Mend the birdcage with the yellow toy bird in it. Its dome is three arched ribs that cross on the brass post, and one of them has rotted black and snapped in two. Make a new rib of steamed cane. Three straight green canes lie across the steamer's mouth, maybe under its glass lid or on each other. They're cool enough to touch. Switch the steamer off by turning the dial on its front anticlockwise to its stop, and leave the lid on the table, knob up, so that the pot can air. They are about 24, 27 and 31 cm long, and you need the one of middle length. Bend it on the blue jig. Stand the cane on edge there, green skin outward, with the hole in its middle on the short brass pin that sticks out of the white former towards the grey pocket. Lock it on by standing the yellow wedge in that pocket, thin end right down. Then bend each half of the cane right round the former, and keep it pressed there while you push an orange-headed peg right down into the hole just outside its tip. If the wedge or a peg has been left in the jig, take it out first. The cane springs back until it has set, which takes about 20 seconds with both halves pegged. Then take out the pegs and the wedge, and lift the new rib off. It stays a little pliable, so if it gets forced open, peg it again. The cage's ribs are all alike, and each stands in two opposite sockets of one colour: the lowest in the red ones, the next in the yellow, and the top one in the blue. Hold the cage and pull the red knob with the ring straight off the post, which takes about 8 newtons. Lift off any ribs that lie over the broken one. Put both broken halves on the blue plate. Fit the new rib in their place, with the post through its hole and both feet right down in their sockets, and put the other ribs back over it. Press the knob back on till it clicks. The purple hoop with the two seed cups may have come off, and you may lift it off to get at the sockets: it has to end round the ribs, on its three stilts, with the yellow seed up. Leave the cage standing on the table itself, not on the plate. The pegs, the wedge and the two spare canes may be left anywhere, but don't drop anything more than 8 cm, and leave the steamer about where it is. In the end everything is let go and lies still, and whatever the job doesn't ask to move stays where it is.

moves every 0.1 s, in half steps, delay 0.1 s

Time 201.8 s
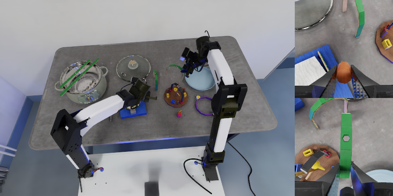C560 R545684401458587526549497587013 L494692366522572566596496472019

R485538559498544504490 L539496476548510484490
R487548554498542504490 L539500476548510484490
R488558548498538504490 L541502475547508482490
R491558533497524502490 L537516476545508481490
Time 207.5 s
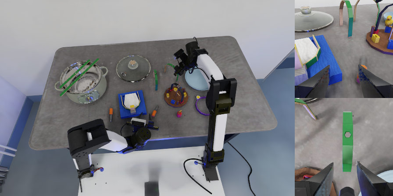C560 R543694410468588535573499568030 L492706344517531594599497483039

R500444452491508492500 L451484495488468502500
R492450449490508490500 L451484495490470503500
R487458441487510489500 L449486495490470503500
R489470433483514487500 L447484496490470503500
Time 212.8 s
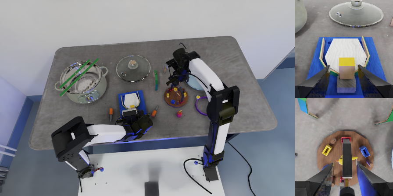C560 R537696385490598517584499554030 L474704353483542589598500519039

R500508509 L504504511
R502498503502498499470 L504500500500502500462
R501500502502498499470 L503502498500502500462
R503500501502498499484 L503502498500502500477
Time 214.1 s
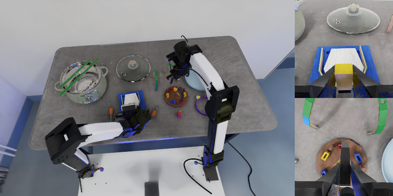C560 R537684389488597522584498555013 L475696354485543589599501516022

R533442509507494508490 L500488488479502496490
R538436510509494508490 L498490488475502496490
R525456504507496505490 L496498489482502496490
R532464507511494507490 L497502486477502497490
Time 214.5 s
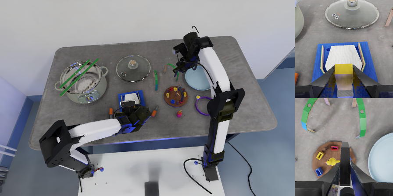C560 R544673393483595527583499556013 L475693353487554583599501514022

R546462513514492513490 L499504482470504496490
R549460518517494513490 L500502484475502496490
R552472523521492513490 L499510482473502497490
R554484527525488516490 L498514480468504497490
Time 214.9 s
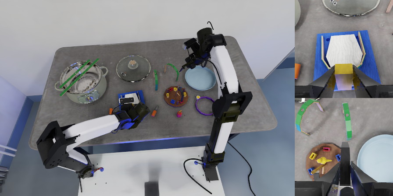C560 R552668395475591534582501558013 L475694350490568573599502511022

R551486524522490515490 L499512482473504497490
R554494527525490516490 L499516482473504497490
R553502528526488517490 L499516482471502498490
R556506530528490516490 L500516484473502497490
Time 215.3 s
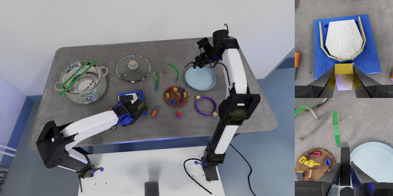C560 R564669400463582543579503561013 L474696347493580560600502509022

R556512530527490515490 L501518481471504498490
R554518529528490516490 L501520481468504497490
R547520526525490516490 L499518482471504498490
R546534524523492512490 L499522482471506498490
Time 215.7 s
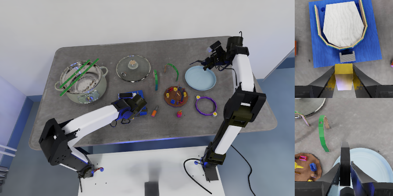C560 R575674404454571553577502564013 L474699344496590544600502506022

R541544523520490511490 L501522481471506498490
R538546522519490510490 L501522481471506498490
R536550519517492509490 L501526481473504497490
R529554515517494509490 L501530481473504497490
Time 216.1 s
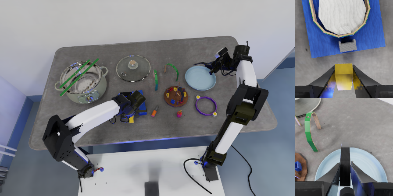C560 R583683408447562558575502566013 L474703341499596528600501503022

R527562515517494509490 L501532481472506500490
R519540512512496505490 L500520488481504499490
R519538512511496503490 L501522490486504499490
R516540512512496505490 L502526492486504499490
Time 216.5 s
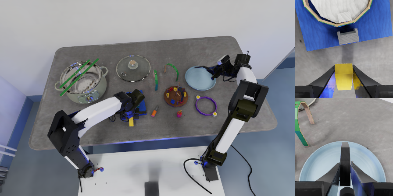C560 R587693410444556561574501568013 L474708338500599515600500501022

R518550508510496506490 L502528492486502499490
R517540506509496504490 L501524493488502500490
R510522506508496502490 L500516496493502499490
R505518504505496501490 L501518497
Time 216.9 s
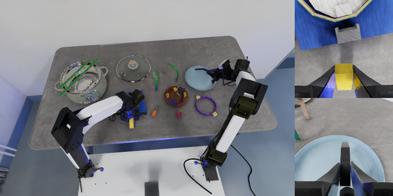C560 R589701411442553562573501568013 L474712337500600508600500500021

R501518502 L502518499
R501518502 L502520499
R503516501 L503516501
R502516499 L503516501497500499490
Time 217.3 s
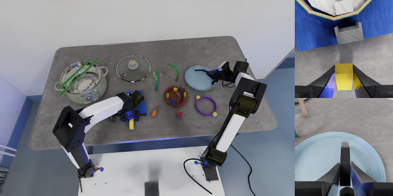C560 R590705412441552562572500569013 L474715337500600507600500500021

R502516499 L502516499
R502516499 L500516500
R502510499 L500512500
R500504500 L501506502
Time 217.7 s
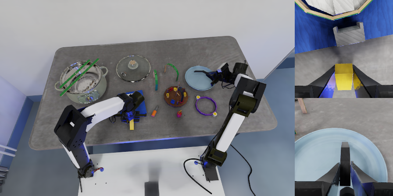C560 R590708412441552562572500569013 L474717337500600506600500500021

L502504499
hold
hold
hold
hold
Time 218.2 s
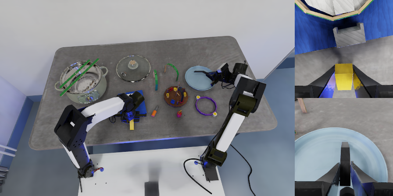C560 R590708412441552562572500569013 L474717337501600506600499500021

hold
hold
hold
hold
R504516495510500510490 L500500500500500500520
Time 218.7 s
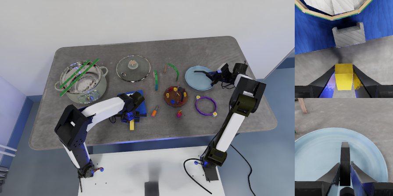C560 R590708412440551562572500569013 L474718337500600505600500499021

R508528493520500519490 L498500501500500500520
R507522496513502515520 L500470504502500499490
R504502502508502507520 L503440505503500501476
R503496505501502502515 L503432505504498500486
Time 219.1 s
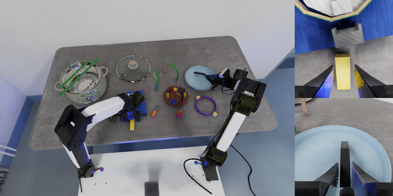C560 R592712411437541566572499569030 L475713338501600506600499499016

R508478474 L507438528513494502500
R517460444497502499500 L509440557522490506500
R493460435497504499500 L515454570526490506500
R463470443499506498500 L511474563524490505500
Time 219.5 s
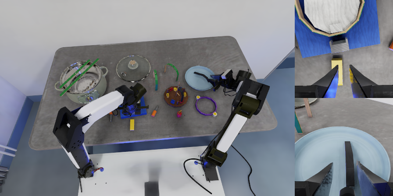C560 R593706403438541567574500568031 L478702346501598518600499503015

R442482450 L510484559522490506500
R465486474 L508488542517492502500
R469484474498508497500 L509490543518492504500
R461486460495510496500 L512492553520490503500
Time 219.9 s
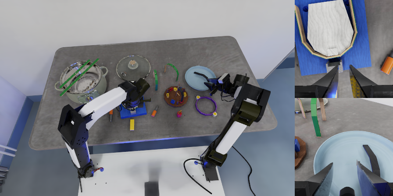C560 R584705394439542567574501567031 L480700354498596527600500507015

R450480453498510497500 L517492566525490504500
R471486473501508497500 L510494545519492501500
R472486475499508498500 L509502543519492501500
R461484464498508497500 L512510553520490503500
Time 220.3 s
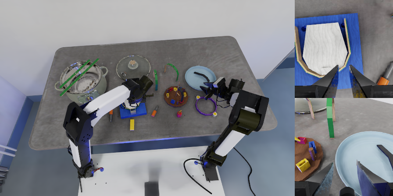C560 R576702387442543569577501564031 L483700363496592538599499511015

R450480453498508497500 L514514566525490504500
R470486471499508498500 L510508545518492504500
R473486472499510498500 L503508533512494500500
R462484462499510498500 L498514529509496500500
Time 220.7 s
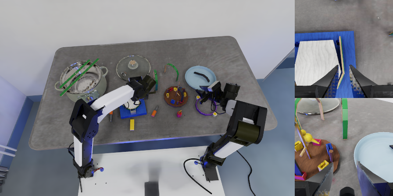C560 R569700380444544570578500563031 L485703370493589546599500515015

R450480453499510498500 L495522532510494501500
R471486473499508498500 L493516525506496503500
R475488477499508498500 L495506515
R474490474497510499500 L496498509
